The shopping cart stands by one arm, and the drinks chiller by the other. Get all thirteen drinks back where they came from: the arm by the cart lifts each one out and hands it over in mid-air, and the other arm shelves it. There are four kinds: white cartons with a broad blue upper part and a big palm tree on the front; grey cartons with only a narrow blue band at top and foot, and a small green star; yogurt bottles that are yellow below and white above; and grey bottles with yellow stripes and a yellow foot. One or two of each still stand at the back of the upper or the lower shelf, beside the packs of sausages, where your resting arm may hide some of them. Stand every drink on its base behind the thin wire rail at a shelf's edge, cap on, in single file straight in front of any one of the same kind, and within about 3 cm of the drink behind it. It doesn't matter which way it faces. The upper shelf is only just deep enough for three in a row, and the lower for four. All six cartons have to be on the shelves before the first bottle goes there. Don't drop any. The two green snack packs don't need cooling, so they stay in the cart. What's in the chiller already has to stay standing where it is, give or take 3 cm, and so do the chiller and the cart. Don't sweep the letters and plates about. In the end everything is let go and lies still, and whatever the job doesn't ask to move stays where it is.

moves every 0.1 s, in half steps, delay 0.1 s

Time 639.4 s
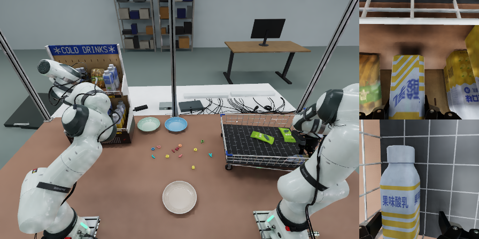C538 R700718426500598479507521597087e647579362 L338624530494555583400498495046e417610385

L500496498
L500496498
L500496498
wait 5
R498498500502500500460
R498498500502500500460
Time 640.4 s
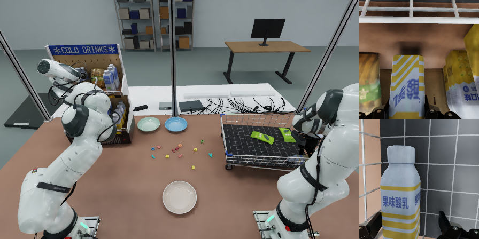C538 R700718426500598479507521597087e647579362 L337624530494555583400498494046e416609385

R498498500500500502460 L502502500494500498490
R498498500500500502460 L502504500488500499490
R498496500500500500460 L502506502482500499490
R498498500500500500460 L502506504480500499490
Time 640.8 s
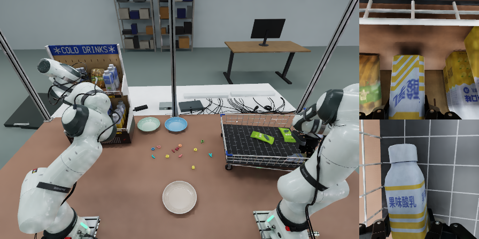C538 R700718426499598479507521597054e647579362 L338624529494557582400498494046e416609385

R500488502500500500460 L496504506482500501490
R500478504 L494504506484500501490
R497436512 L494504504488500501490
R499396520498500500460 L494504504492500502490
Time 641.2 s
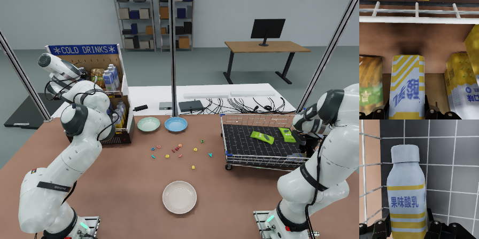C538 R700717426499598480507520598050e647578360 L338624530494563577400498494046e415609386

R478348531498500504460 L494504504
R462316542500502508460 L494506502
R418312544499502516460 L494506502
R380322544499504524460 L494504502
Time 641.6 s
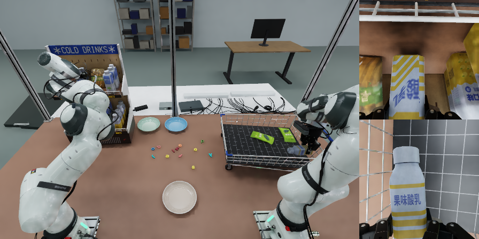C538 R696699430493598480505521598047e647577352 L338624530494564576400498494046e414609387

R342362540498504532490 L496504504
R326398537496504536490 L498504504
R320428531494504536490 L500504504
R322444527494504536490
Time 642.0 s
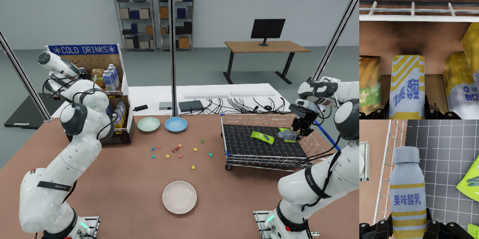C538 R672678436474595482501519598047e646577342 L338625530494565575400498494046e413610388

R323450525494504538490
R321448525496506538490
R321444523496506538490
R319442521496506538490
